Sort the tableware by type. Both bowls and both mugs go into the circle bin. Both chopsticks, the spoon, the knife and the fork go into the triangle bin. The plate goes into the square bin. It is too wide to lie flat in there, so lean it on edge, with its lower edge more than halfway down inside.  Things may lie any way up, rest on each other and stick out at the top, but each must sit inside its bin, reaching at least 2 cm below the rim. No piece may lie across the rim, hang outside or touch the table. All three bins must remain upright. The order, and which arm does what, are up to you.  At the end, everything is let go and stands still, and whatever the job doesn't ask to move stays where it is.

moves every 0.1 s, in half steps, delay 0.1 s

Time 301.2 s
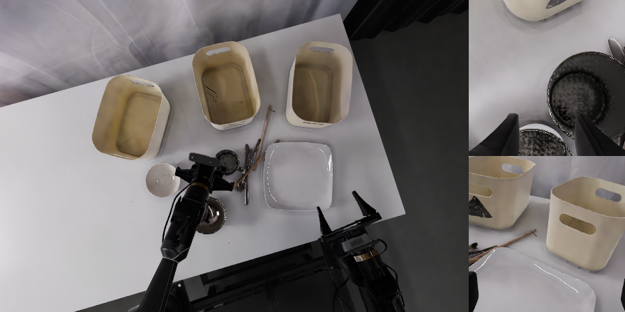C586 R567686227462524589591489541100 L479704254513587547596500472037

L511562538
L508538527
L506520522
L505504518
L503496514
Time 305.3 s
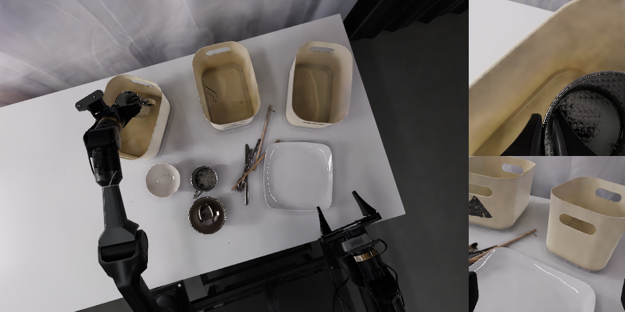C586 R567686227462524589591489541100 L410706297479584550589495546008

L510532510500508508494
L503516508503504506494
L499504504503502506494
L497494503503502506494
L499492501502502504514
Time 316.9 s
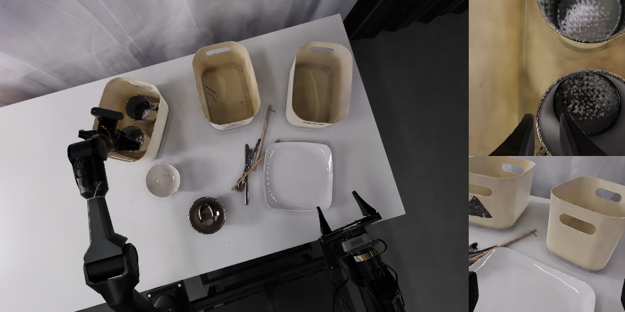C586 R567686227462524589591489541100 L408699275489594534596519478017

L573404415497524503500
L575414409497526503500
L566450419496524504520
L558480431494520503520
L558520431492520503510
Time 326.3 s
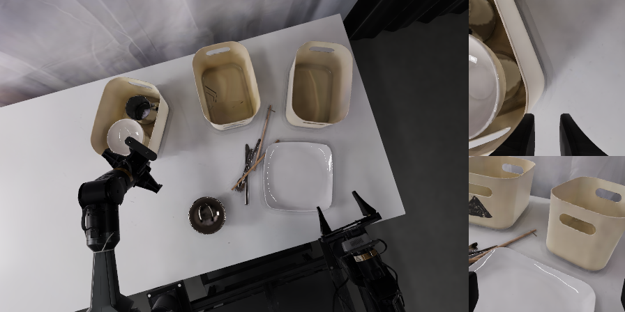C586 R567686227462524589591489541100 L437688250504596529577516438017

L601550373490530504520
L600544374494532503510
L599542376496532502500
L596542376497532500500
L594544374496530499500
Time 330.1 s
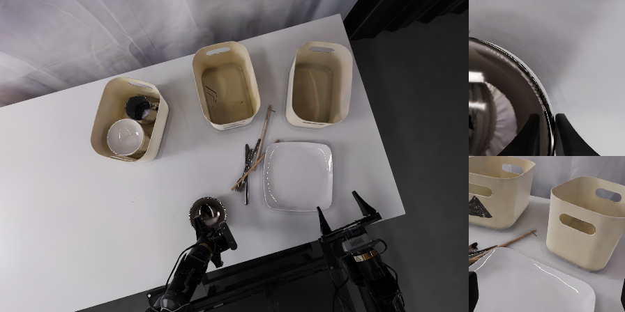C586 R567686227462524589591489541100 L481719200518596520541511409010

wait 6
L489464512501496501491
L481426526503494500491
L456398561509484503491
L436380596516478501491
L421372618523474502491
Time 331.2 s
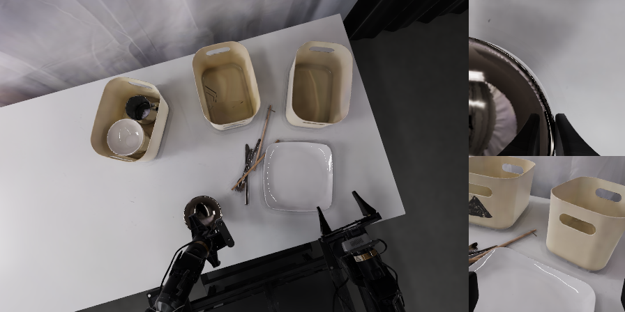C586 R567686227462524589591489541100 L475709206513597519547511412010

L413370621521472504491
L412372615523474505491
L412378613523474505491
L411388608521474504491
L408392609520474502491
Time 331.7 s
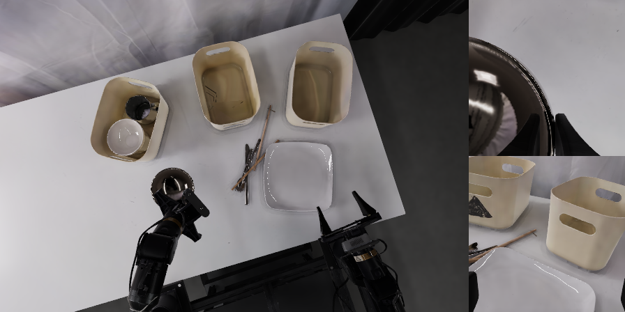C586 R567686227462524589591489541100 L459687230505595532564521426010

L402402611520474499491
L400412614520474499491
L394440617517474497491
L394462617515474493491
L404480607514478491491
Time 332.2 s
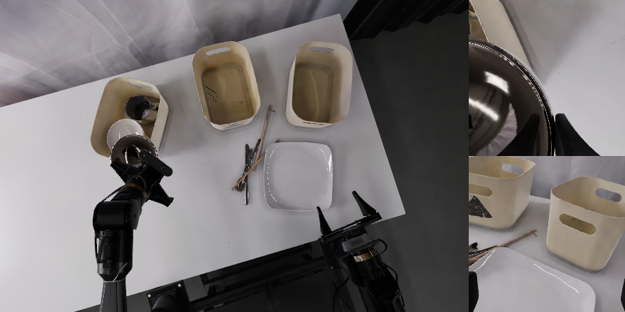C586 R567686227462524589591489541100 L438676254498592539577526442010

L418488596514480488491
L444496571512486490491
L463502550513492493491
L484524526507498496491
L495540517503500497491
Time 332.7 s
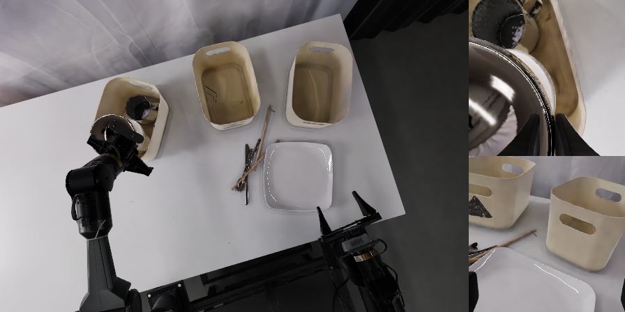C586 R567686227462524589591489541100 L426683266500592538584521450010

L499550513494502497491
L499558510487502496491
L499538510491502497491
L499514510
L499494507
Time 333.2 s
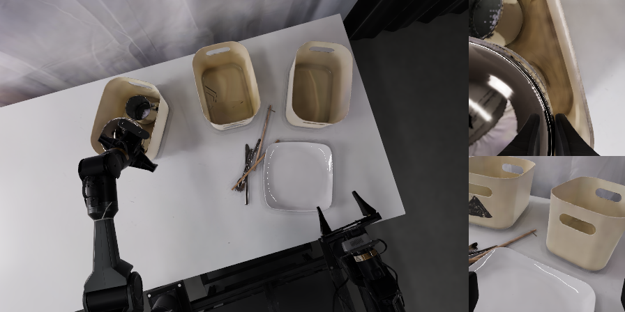C586 R567686227462524589591489541100 L426695267501595530585515449010

L500494506
L500494506504502498514
L499494504504502498507
L499494504
L500488506
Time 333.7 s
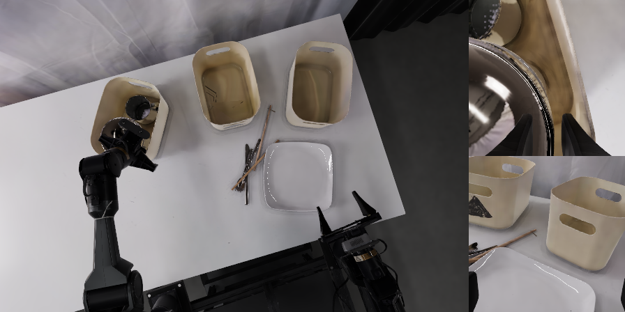C586 R567686227462524589591489541100 L426697266501596529584514448017

L500486506
L500486506
L499488504
L499490504
L499490501
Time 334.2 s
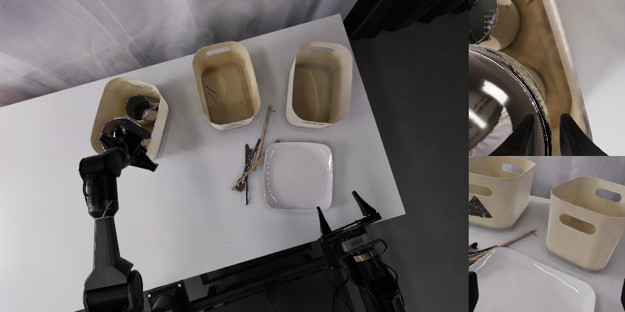C586 R567686227462524589591489541100 L427696267502595530584514447017

L497492500
L497494500
hold
hold
hold
R494504503493498499460 L494470486504496501500
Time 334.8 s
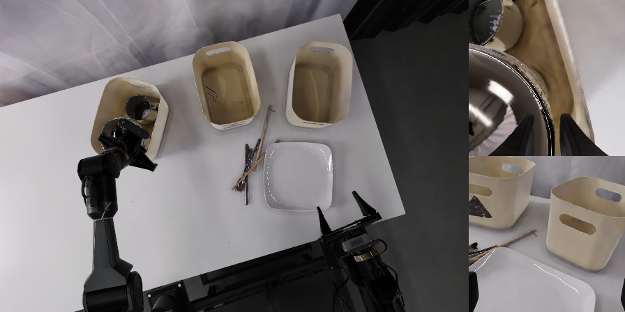C586 R567686227462524589591489541100 L426695267502595531584515448017

R492506506483498498460 L489438473511490503500
R481510512469496495460 L469430446521476501500
R471510516460494493461 L454436426528462499500
R454518525446496487473 L437442401538450498500
R443526531436500486489 L429438386549442497500
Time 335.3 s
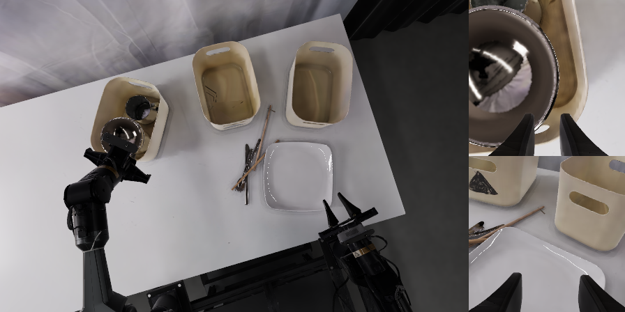C586 R563690229462546580589494546029 L421683255496590544591521465017

R437534529439506483500 L431436387554444499540
R450528524459512483500 L454454432538462500540
R444532527461518477500 L459458439538466500529
R426544532462530470500 L465466447533470501509
R403558532461540466500 L462466444533470501500
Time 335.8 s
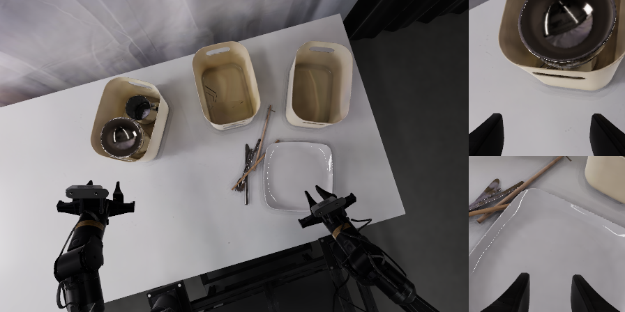C586 R549697235475577558591499541028 L410672237479573565596527501060

R393566528475550462500 L475476471520480499500
R389572524486554459500 L487488488511490500500
R403568518498552462500 L494498497
R418562513505548466500 L497504500
R445546509509538473500 L499504501
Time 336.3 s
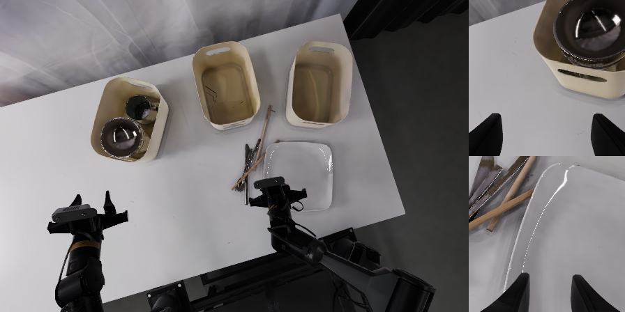C586 R525712239513586549597478512028 L407669233473567569596527511060

R462534505509530479500
R483516503507520487500
R499506501504512490500
R506500500503506494500
R508498500501504496500
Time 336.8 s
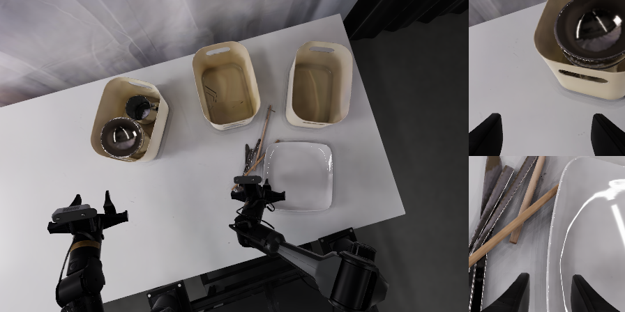C586 R519717240526583550596470500028 L407669233473566570596527512060

R507498498
R507498498
R507498498
R504498498
hold
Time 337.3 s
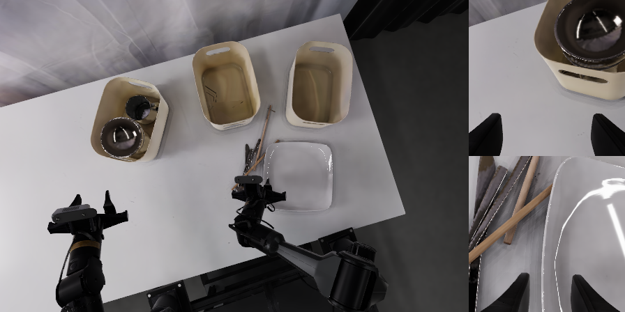C586 R520716240528582550595469498028 L407669233473566570596526512060

hold
hold
hold
R507530513503500497500
R515560522507498493500
R516562526506498494500
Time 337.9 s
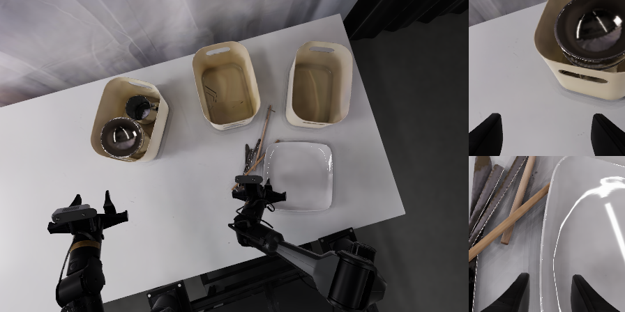C586 R520720240529581551595468497028 L407669233473566570596526512060

R516548529
R513528527
R509518522
R507512515
R507508510
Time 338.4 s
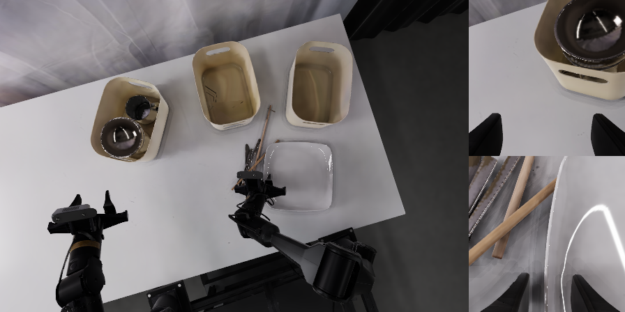C586 R522727244530580552594466497028 L407669233473566570596526512060

R507504507500498500471
R506504506500498500471
R503504506500498500486
R502506504499498501488
R502504504499498501488
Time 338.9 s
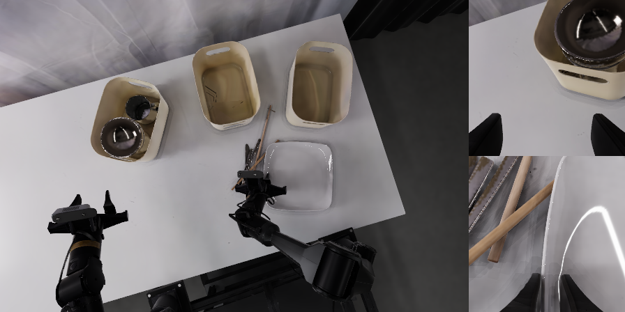C586 R523726244531580552594466497013 L407669233473566570596526512060

R500504503499498501488
R501504501
hold
hold
hold
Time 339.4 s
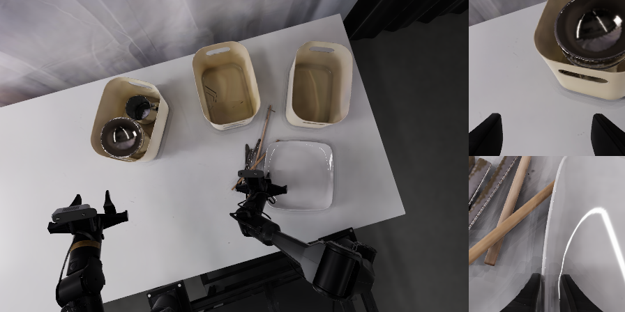C586 R523726245531579552594465498012 L407669233473566570596526512060

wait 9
R499472499
R497440497
R500418494500498503490
R500404492502498504490
R504402490503498511489
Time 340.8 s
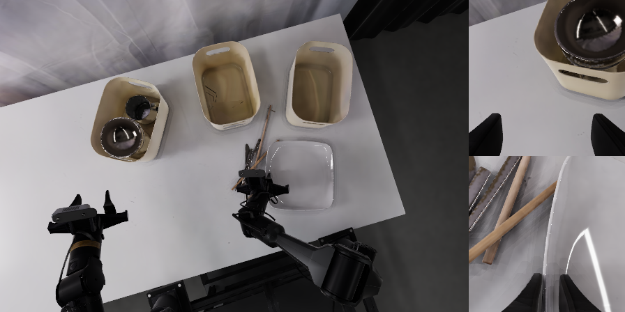C586 R524719245528581552594467500010 L407669233473567570596526512060

R508404488502496516490
R514406485502496527491
R519412485502494532492
R522412485500494541492
R521412487500492547492
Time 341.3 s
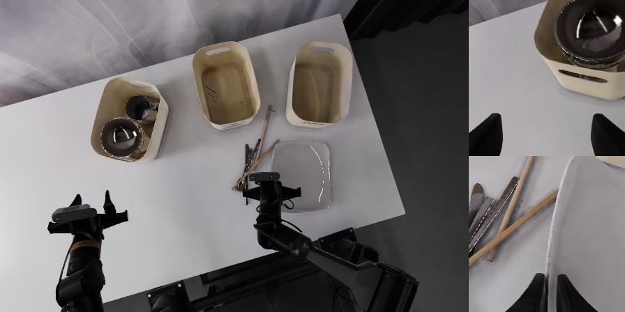C586 R527703243511584553599485503008 L407669233473567570596526512060

R522412488500492547492
R521414490500492547492
R521418492500492547493
R522420494500490550493
R524426495500490550493
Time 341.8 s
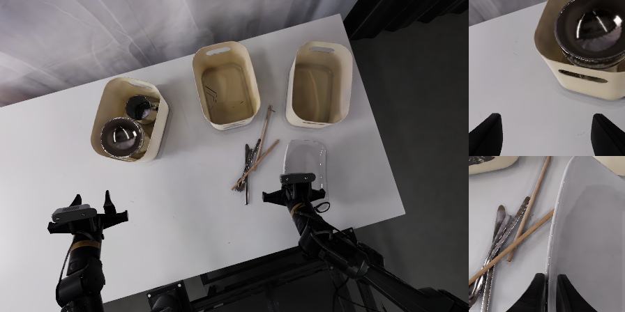C586 R534688242483584552598516506007 L407669233473567570596526512060

R524428498500492550493
R517436500500492547493
R511444500501492542493
R503436497500494535493
R496424496499494530493
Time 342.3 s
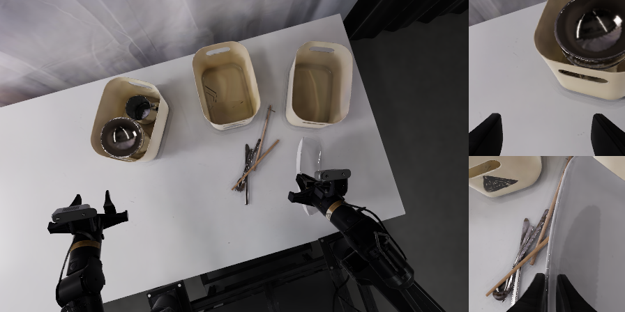C586 R541679244460577550590542507007 L407669233473567570596526512060

R491390495496498527493
R490358493496502524493
R489344495498506523494
R494346497499508518494
R497354503502508518494
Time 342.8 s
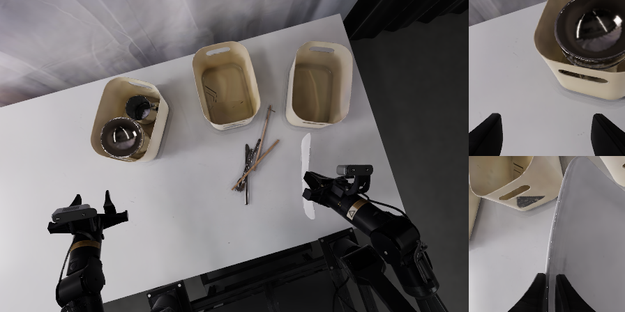C586 R542658245453573549584555499006 L407669233473567570596526512060

R497364509503508517494
R496370521507508515494
R495372531509506517494
R496388551513506515494
R496402565513504512494
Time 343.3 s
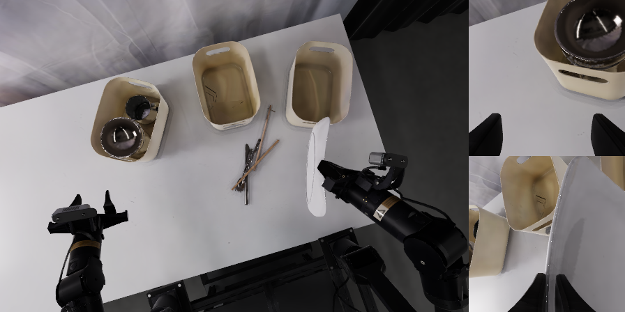C586 R543636253452568556578562492006 L407669233473567570596526512060

R498422584516502509494
R500434596516500507494
R501442600517498505494
R501444600517496505494
R501448598519494507494
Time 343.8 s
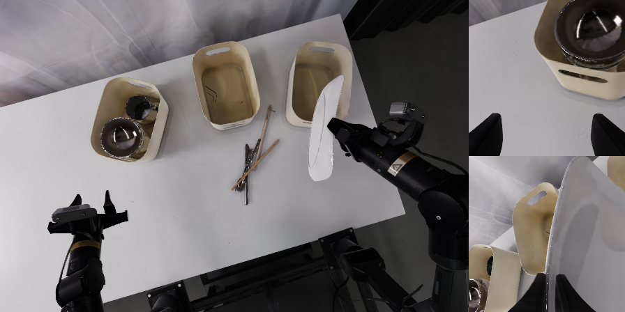C586 R546630275454564561576564490006 L407669233473567570596526512060

R500448596519494507494
R498452595520492508494
R500454593521492507494
R500462593523492505494
R500468593523492505494
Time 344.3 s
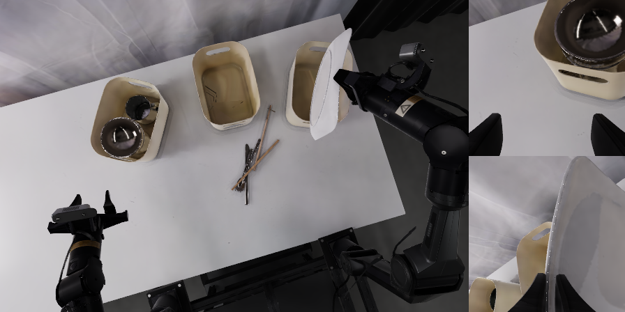C586 R549629299452559565574567493006 L407669233473567570596526512060

R495482581519492507494
R492492570516492507494
R487480537514494505494
R483462509514494505494
R481446491516492504494
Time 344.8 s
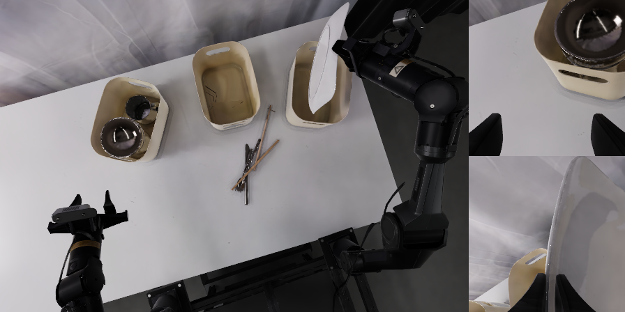C586 R551638314451558565573568493006 L407669233473567570596526512060

R481438485518492504494
R483440483516492504494
R483446483516494504494
R485452486514494502494
R490466488510496501494
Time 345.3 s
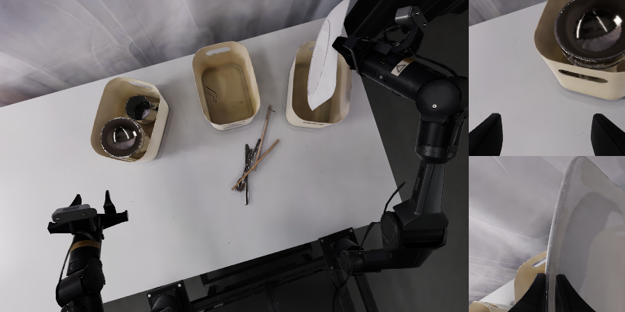C586 R550632313449554567572570498006 L407669233473567570596526512060

R491480492506498500494
R493490496
R496496499
hold
hold
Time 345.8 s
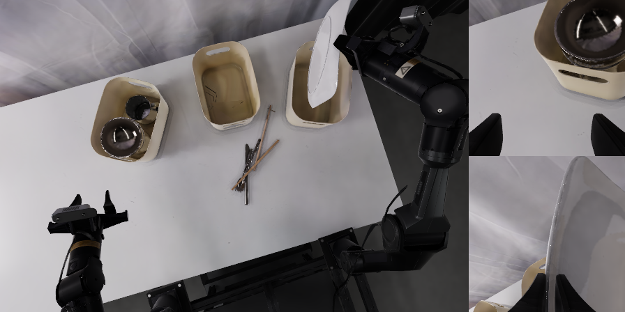C586 R549630313448552568572570501006 L407669233473567570596526512060

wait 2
R496528504496496496494
R487556507490490490494
R485574513486492489494
R486588517481498491494
R492596520479500493494
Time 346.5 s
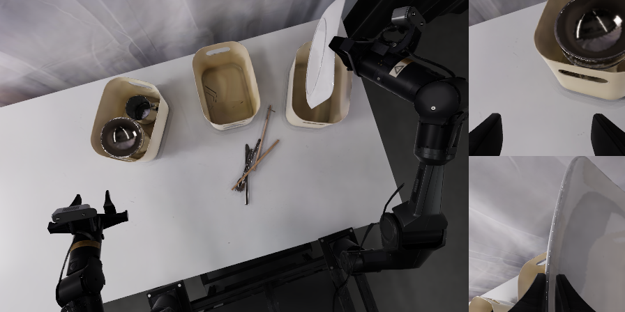C586 R547635313448556565574568501006 L407669233473567570596526512060

R498594523477502495494
R492586520483504489494
R486580515487506482494
R486580509492506476494
R483582506495502476494
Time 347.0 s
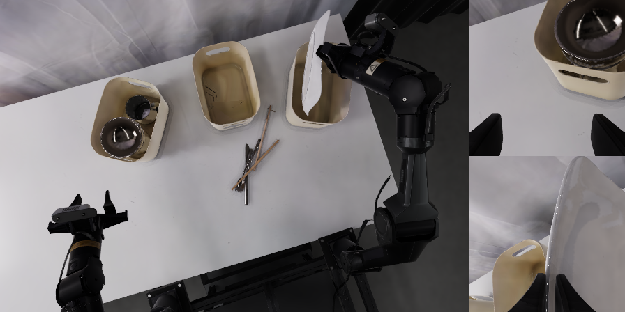C586 R545649316455565561579561494006 L407669233473567570596526512060

R489582506495500476494
R493576504495500479494
R497570506497500480494
R499574507495500482494
R500572506494500483494
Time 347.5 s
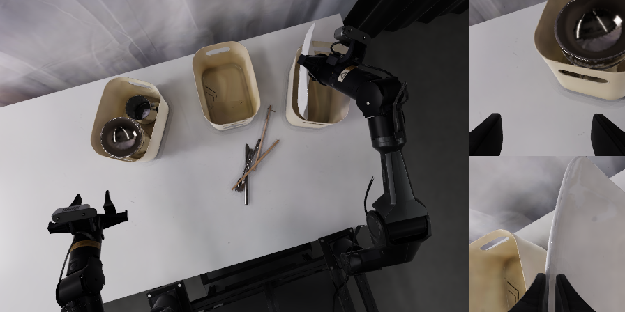C586 R541662316463571560586551494006 L407669233473567570596526512060

R502570507493500485494
R503562508491500489494
R504554507493502490494
R506542506494502494494
R506532503494502494494
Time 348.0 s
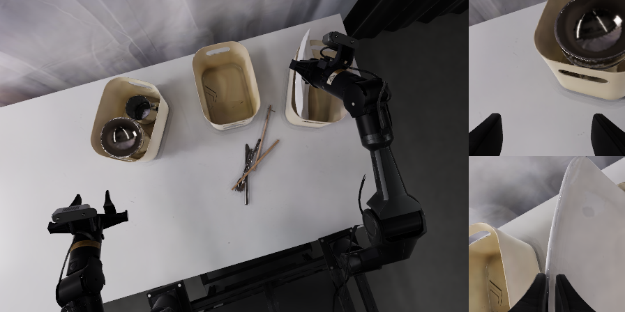C586 R541669317466574558588546493006 L407669233473567570596526512060

R507528501496500496518
R506526500496500496518
R506526500494500494514
R504534493491498495500
R504534493490498493500
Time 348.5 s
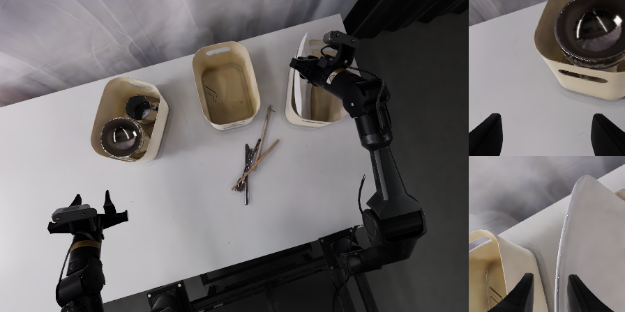C586 R541668318467572561588546493023 L407669233473567570596526512060

R504532493490498496500
R503526494491498497500
R501520496494500497500
R500512497
R500506500
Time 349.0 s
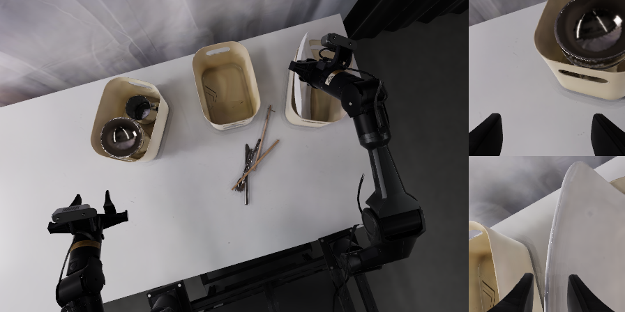C586 R541672317468575558589544492023 L407669233473567570596526512060

hold
hold
hold
R499476472497504500500
R498456441494506497500
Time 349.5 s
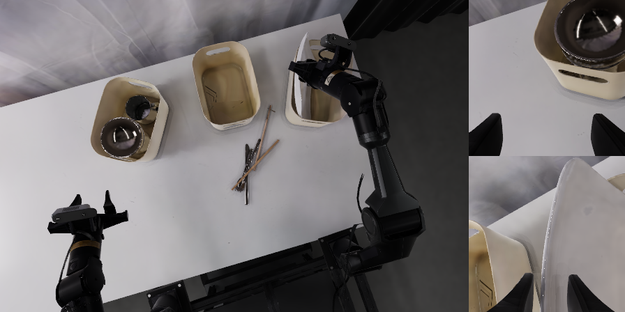C586 R542673317469576557590544491023 L407669233473567570596526512060

R482454403486514492500
R463456379483522489500
R450488375480526486500
R450516378478528488500
R461550399478530488500
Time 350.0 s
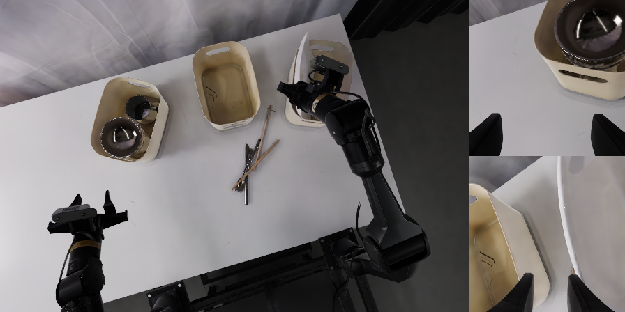C586 R533668294481585550590534475023 L407669233473567570596526512060

R471568414480528486500
R480600426481534482500
R482626425481536479500
R484642427484540479500
R483652428487538479500
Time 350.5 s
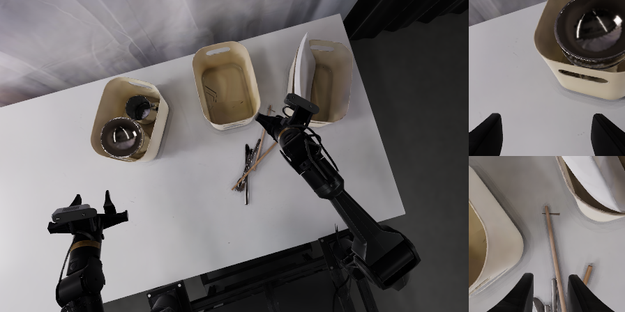C586 R527689277503592538586517451023 L407669233473567570596526512060

R483646434492536482500
R481638438495534485500
R485612449498528487500
R488590461500524492500
R494550480501514496500
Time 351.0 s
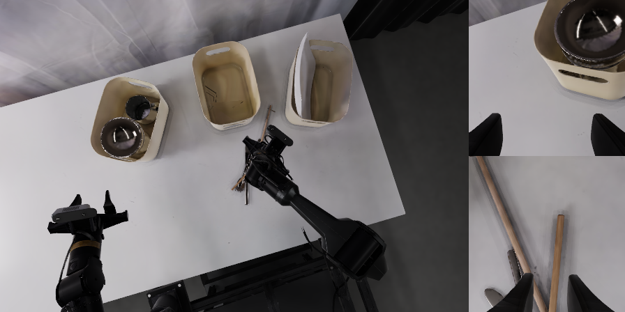C586 R523716264521593531575505434023 L407669233473567570596526512060

R498522493501508499500
R503506500
hold
hold
hold
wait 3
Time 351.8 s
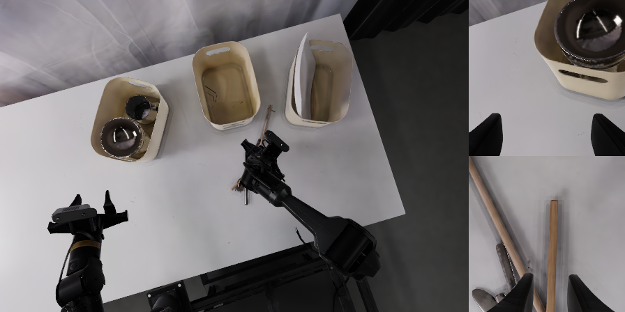C586 R522719263523592531573505431023 L407669233473567570596526512060

hold
R513530512
R525558523499504499500
R523558525
R517544519
R507524513
